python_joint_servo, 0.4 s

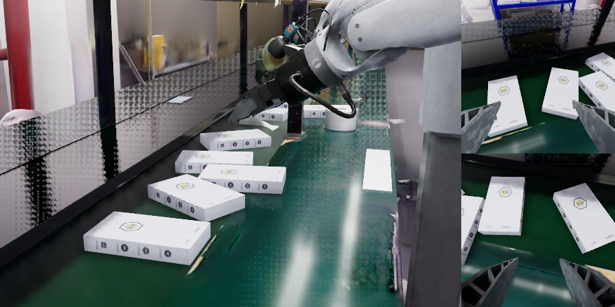R joints -46 -9 17 -130 103 27 -43, 375 -223 169, 54 11 -84, 20 -98 0, 45. L joints 162 -30 -132 -133 -63 19 6, 354 302 221, 79 -20 -58, -26 -96 -2, 83. Camera 154 1113 397, 26 -92 -28, -96 -27 0
right.servo_j([-0.798, -0.156, 0.294, -2.265, 1.798, 0.467, -0.758])
right.gripper.move(0.045)
left.servo_j([2.822, -0.520, -2.300, -2.326, -1.098, 0.338, 0.106])
left.gripper.move(0.083)

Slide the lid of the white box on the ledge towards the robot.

right.servo_j([-0.804, -0.267, 0.282, -2.236, 1.806, 0.450, -0.850])
right.gripper.move(0.044)
